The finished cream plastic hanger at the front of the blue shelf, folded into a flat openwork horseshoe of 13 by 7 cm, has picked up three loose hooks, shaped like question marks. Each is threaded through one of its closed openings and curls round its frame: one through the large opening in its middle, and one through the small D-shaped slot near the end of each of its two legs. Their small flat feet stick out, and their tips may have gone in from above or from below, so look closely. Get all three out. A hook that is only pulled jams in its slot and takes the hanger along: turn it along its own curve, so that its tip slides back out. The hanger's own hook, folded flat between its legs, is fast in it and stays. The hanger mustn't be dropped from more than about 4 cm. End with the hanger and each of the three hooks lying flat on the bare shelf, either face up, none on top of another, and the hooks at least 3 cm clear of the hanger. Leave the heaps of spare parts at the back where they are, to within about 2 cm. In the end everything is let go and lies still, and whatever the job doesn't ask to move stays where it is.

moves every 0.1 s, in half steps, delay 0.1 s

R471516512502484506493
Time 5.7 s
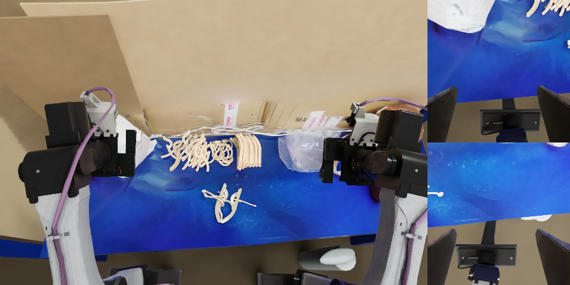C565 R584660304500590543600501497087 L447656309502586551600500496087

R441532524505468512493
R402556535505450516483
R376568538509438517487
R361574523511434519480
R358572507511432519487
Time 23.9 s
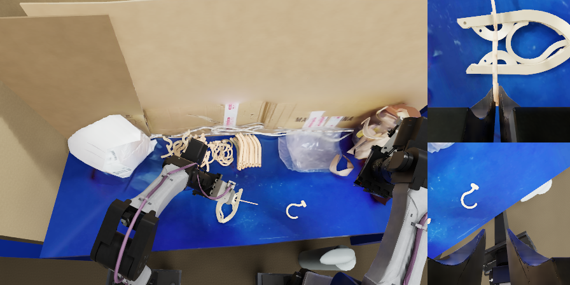C565 R602667299522593529585497447022 L512723308567572485462517409002

R497504514502494504500 L501506490498502494499
R497504514502494504500 L501506490498502494499
R497504514502494502500 L501506490498502494499
R497504514502494502500 L501504490498502494499
R499504512502494504500 L502502494
R499504512502496504500
R497504512502494504500
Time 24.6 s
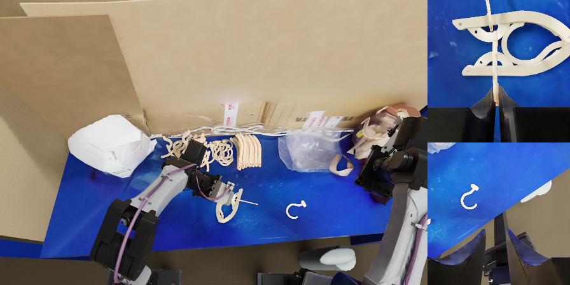C565 R602667300522593530585497447022 L512724307568571484461517409002

R497504512502494504500
R497504512502494504500
R497504512
R497504512
R497504512
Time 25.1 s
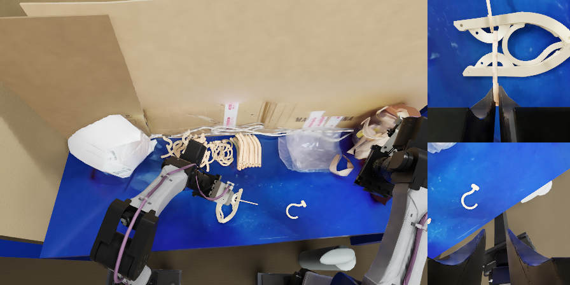C565 R602667300521593530585497448022 L512724307569570484461517409002

R499504508
R498504506
R500506504
R502504504
R502506504
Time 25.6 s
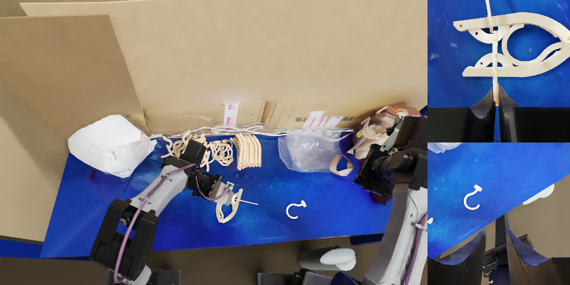C565 R601667301520593532587499450022 L513724307569570484461517409002

R502506502
R502506502
R502506502
R502506502
R502506502
R502506502
R502504502
R502504502
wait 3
R491524513488478495500 L471490510511502509499
R480548525477456488500 L439478520523504516499
R442572538469430482500 L403466523534500526499
R413584542467412480500 L385448526546496529499
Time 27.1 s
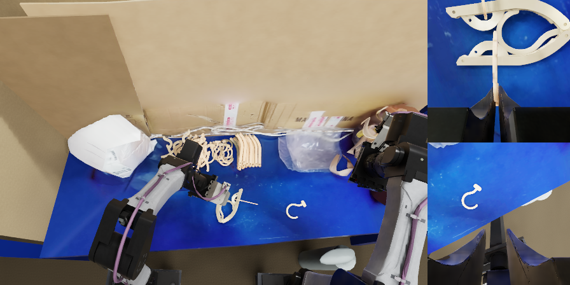C565 R600670303518594530590497457022 L509725307567572484461516409002

R394580531468406478500 L391450517554494532499
R391574521470404476500 L404464510556494534499
R390570507472404472500 L414476508555494536499
R392566501474402472500 L415478512555490536499
R395564487476402470500 L415476514555486536499
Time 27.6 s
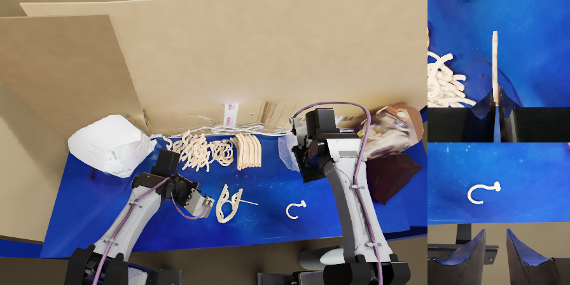C565 R573689310512598519595483528022 L489718309554583514460539417002

R396562481478404469500 L416472510552482535499
R400562469480404469500 L424484509546480531499
R403562462482406469500 L430496507544480527499
R419564457482414471500 L444530502530484522499
R431568459486424473500 L456554497517486519499
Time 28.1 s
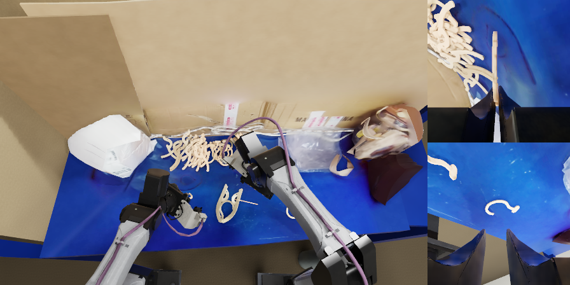C565 R549704304516598514553480582022 L477717311539580546459559431002

R456568469491444479500 L468558496509490513499
R474564476495460484500 L476554496505492510499
R493550490501476490500 L486538497502496506499
R500538498504486494500 L494526498502498502499
R502520500504494496500 L496510500
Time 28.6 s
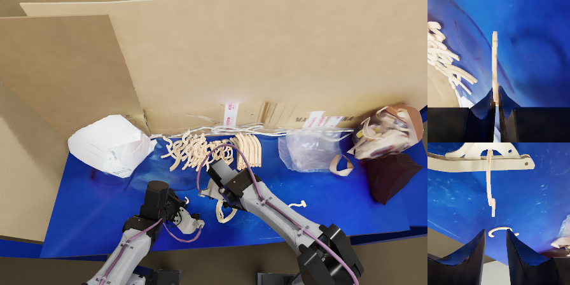C565 R540717298519597514524481595022 L474727310534579552459562433002

R502506498504500496500 L498502500
L498498502
L498496504
L498496502
L498496502
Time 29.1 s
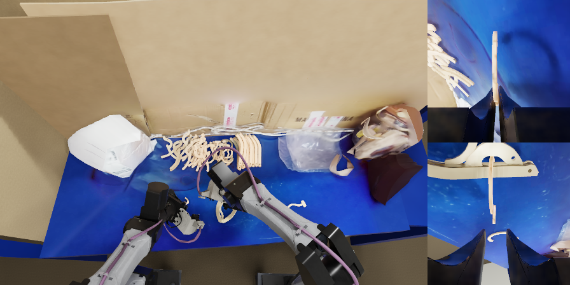C565 R540720298519597516522480595022 L474729310534578552459562433002

L498496502
L498496502
L498496502
L498496502
L498496502
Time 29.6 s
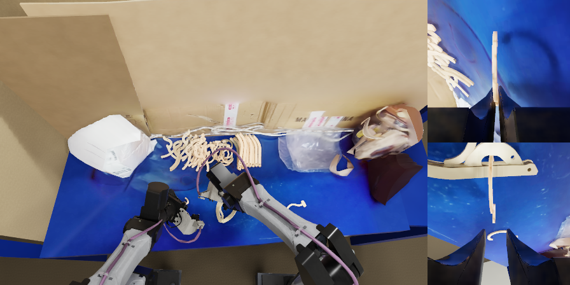C565 R540720298520596517522479595022 L474729310534578552459562433002

L496496502
L496496502
L496496502
L498496502
R502510498 L500484506506500498521
